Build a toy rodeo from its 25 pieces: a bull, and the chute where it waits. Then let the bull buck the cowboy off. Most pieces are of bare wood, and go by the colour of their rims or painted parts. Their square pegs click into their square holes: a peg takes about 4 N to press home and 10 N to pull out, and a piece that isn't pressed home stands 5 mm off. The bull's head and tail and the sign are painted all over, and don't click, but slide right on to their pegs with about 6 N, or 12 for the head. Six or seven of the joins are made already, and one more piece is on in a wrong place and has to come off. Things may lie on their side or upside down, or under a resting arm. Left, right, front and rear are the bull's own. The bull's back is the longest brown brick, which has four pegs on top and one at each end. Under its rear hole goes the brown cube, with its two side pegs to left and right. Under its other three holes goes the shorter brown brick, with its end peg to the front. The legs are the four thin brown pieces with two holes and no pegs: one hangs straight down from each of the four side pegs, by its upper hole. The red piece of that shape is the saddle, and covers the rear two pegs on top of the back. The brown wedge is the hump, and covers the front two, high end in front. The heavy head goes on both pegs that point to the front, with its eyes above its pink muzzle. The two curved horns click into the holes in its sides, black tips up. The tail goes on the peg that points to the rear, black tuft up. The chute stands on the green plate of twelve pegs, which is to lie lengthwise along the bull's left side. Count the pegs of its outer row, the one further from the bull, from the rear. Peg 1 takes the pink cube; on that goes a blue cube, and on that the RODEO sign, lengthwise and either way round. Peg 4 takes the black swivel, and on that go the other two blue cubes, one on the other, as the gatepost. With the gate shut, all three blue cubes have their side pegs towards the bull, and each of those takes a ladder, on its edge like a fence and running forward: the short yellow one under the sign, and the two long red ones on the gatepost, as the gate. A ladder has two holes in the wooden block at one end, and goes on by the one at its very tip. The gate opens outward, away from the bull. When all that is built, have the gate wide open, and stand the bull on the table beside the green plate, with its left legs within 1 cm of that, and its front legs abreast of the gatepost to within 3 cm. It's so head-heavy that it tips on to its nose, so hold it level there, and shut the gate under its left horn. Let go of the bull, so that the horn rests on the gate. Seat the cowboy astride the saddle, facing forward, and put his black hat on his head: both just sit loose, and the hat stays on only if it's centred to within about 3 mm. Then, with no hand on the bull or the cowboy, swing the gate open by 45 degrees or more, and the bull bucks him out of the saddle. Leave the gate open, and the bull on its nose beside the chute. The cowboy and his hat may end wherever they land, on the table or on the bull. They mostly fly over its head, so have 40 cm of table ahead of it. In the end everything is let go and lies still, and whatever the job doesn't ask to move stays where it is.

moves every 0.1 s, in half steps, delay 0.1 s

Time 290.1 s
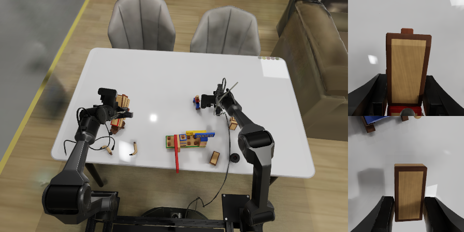C560 R554730406502583556506444583029 L443691369514575565597501477031

R484414534536498510490 L557452528526506488490
R480410530535496512490 L557452528525506487490
R472406529538494514490 L566446530527508487490
R465398531544494517490 L579438534531510482490
R474406528536494513490 L560444531529506485490
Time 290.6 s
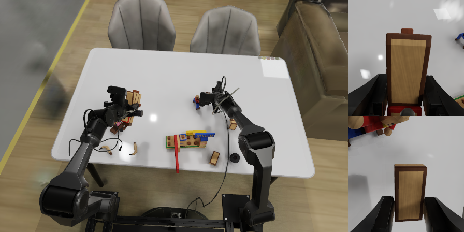C560 R551725410497574568509433574029 L456685371524566571595498470031

R469402524537492516490 L561440534527506484490
R465398520537490518490 L568436535528506482490
R456392518541490522490 L581430538531508479490
R466398515535492517490 L561442537527504484490
R453390512539486523490 L534456532520500489490
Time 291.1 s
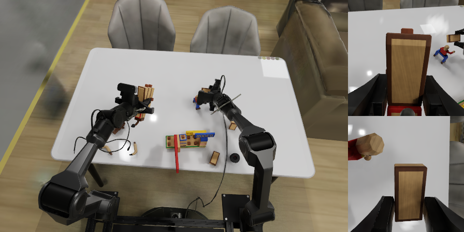C560 R545720413489563577512424564029 L470679373535555576592493463031

R439382506542480528490 L513466527515498492490
R425374496545474536490 L508470525515496495490
R415368488545472539490 L508470525515496495490
R435382489536480531490 L506470526515496495490
R436384482534478532490 L505474522513498498490
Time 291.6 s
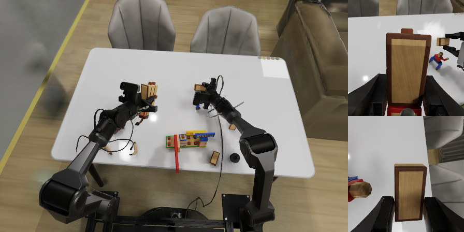C560 R534712413471547584518417553029 L472677375537552577592491463031

R433382474531474535490 L502480513508500499490
R443390477529476530490 L503488505
R440388469527474533490 L502496501
R436386458527470536490
R445392463524476534490
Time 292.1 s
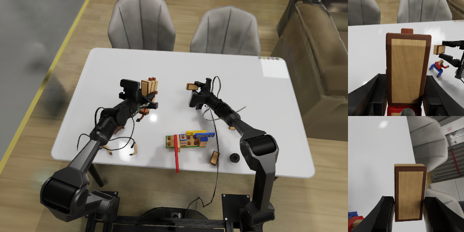C560 R524706409454534582523415548029 L473674377536548580592492463031

R441392455523472535490
R438392447521470537490
R450398451518474534490
R448398444515470534490
R447398436514468536490
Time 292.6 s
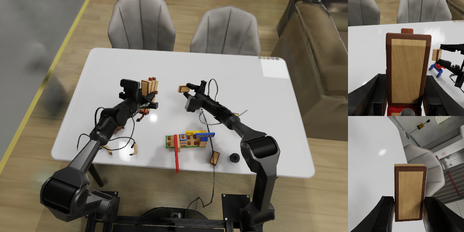C560 R513700401437522574528417549029 L473674377537548580592492462031

R455404442514472533490
R456404438513470535490
R454404431508468536490
R463410439508472533490
R464410435507472532490
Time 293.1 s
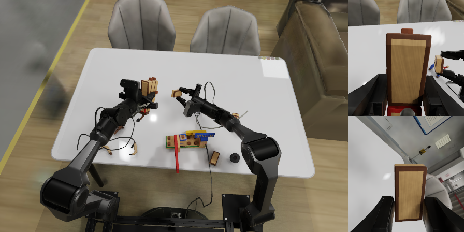C560 R503694389420511559530422555029 L473674377537548580592492462031

R465414436505472531490
R469418441505474531490
R466424463506482526490
R467430483507490522490
R470436495507496519490
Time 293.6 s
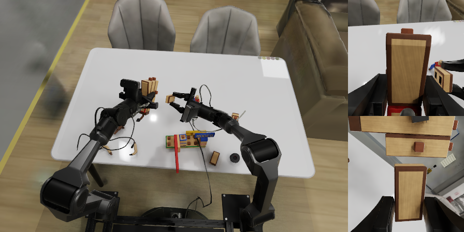C560 R496691381412505547528426561029 L473674377537548580592492462031

R476438503506498518490
R482440508506500518490
R487440512504502517490
R490442512504504517490
R490442512504504517490
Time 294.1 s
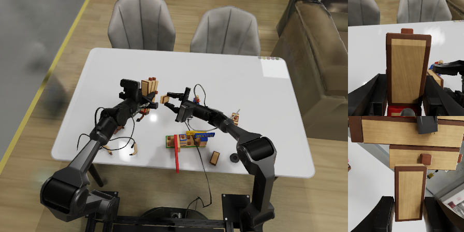C560 R490691381411504544527426561029 L473674377537548580592492462031

R490442512504504517490
R492440512504504517490
R499438510504504517490
R503438508506504518490
R505436507506504518490
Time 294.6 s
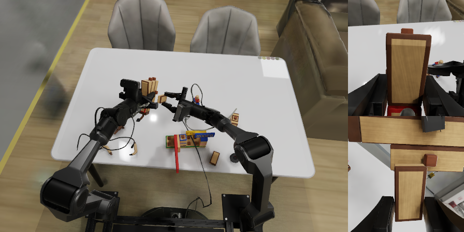C560 R488692382411505544527426562029 L473674377537548580592492462031

R506436505507504516490
R506434505507504516490
R506442502507502514490
R504454498506500511490
R501470496503498508490
